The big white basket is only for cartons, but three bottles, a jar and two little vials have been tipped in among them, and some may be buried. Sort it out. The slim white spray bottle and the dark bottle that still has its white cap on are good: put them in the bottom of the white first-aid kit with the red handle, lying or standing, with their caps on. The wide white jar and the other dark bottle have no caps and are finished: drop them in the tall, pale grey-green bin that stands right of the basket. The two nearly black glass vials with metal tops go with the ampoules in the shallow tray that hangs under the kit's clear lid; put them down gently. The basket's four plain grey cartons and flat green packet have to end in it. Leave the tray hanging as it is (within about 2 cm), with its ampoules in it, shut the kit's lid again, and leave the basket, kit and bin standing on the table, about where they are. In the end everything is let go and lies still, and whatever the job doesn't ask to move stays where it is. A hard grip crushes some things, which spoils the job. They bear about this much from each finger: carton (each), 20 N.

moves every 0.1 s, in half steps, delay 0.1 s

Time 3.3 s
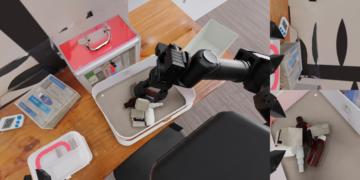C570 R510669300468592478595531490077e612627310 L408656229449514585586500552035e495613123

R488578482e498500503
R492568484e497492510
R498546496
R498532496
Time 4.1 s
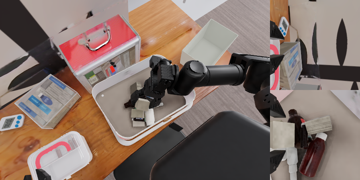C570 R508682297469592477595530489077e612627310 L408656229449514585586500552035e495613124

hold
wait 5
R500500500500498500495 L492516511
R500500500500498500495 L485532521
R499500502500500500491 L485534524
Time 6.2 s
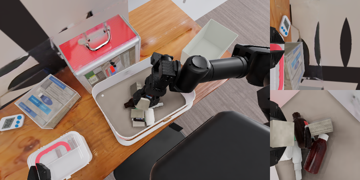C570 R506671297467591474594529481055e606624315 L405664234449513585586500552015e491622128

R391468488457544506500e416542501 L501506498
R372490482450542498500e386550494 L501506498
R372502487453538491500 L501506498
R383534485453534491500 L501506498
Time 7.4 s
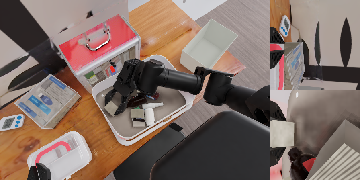C570 R471690293454572447576500435055e579641302 L405664234449513585586500552015e491622128

R501504498500500500514 L501506498
R500500500500500500511e496504492 L501506498
Re495504494 L501506498
L501506498
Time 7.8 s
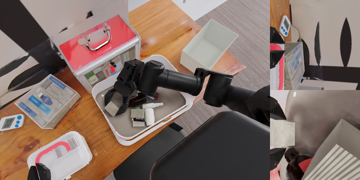C570 R471690292454572447576500435068e579641301 L405664234449513585586500552015e491622128

L501506498
L501506498
L501506498
L501506498
L501506498
L501506498
L501506498
L501506498
L501506498
L501506498
R502480504 L494488508489500492490
R505460506 L487472518478500486490
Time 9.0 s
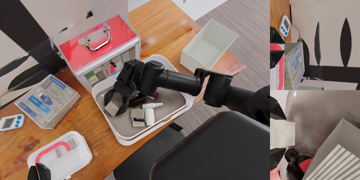C570 R471690292455572447576499435068e579641302 L404664234449517584585499552015e489618126

R513428512505498504495 L486464527468502482490
R523408516508496506495 L484460533462502480490
R553428511529486518493 L486460537458504480490
R580458501545478527495 L485464538458504480490
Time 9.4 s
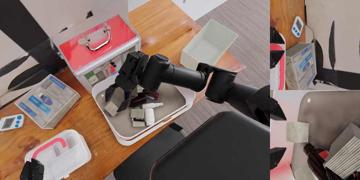C570 R476674296452574453578512439063e588638304 L401660239455549574585498553015e474606123

R608484484546474526500 L482468539460504481490
R616490483548474525500 L480472538460504481490
R618500484546476521500 L479478536460504481490
R613506480543476516500 L478482538461504479490
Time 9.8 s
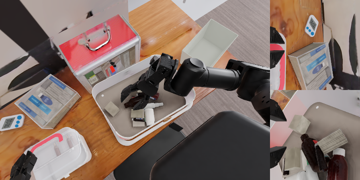C570 R500671294443577473581548467060e619624305 L397658245469580551585499553015e444594135

R603510483539478511500 L479488536464504479490
R596512483536480511500 L477494535464502479490
R582516482533482509500 L478498534464500479490
R572522478528482503500 L478502534465500480490
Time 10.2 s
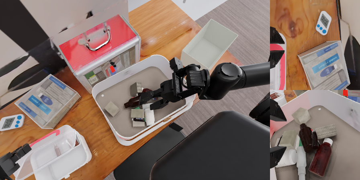C570 R515671294437577486578562490060e635602307 L395657250483594529586500552015e424585154

R561520480525484503500e484354560 L478506531468500482490
R557522482528484503500 L479510529470498483490
R540518482514488498500 L481512526472498485490
R518510481e479470522 L481514526475498487490
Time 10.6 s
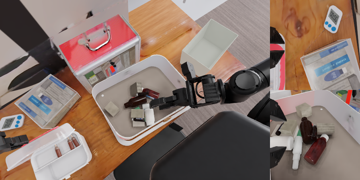C570 R524674292436577494576564508060e635580315 L392659256496600507586500551015e415577180

R502500494e484484516 L481516523477498488490
R503502492 L482518522478498486490
R503502492 L488512513487498493520e508482575
R502500494 L493506507497498500520e505480524
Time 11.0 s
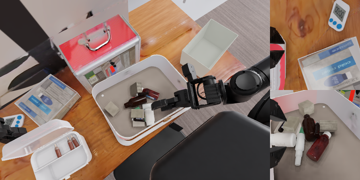C570 R525675291437577493577564508060e633577317 L390662260506600493586499552016e414573200

L494500501500498503517
L499496509502500501507
L499496512
L499496512
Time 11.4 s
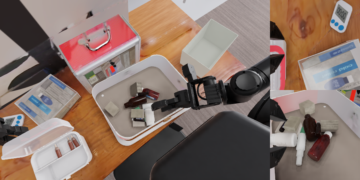C570 R524674291437577492576564508060e633577317 L389662259505600492585500552033e414571202

L501498508
L501500506
hold
hold
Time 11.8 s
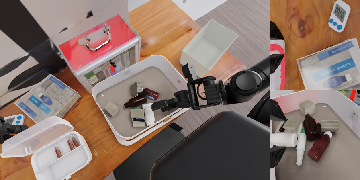C570 R524674291437577493576564508060e635582314 L389662260505600493585500552033e414571203

hold
R493516500
R486532499502502501500
R483540503500506503500
R482540502499506502500
R476546502
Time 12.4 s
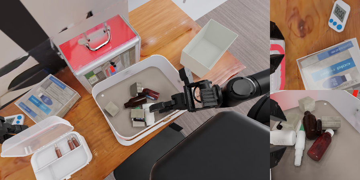C570 R521683290437577494577564508060e641601302 L389662260505600493585500552033e414571203

R472552502
R477540501
R484526501
R492512501
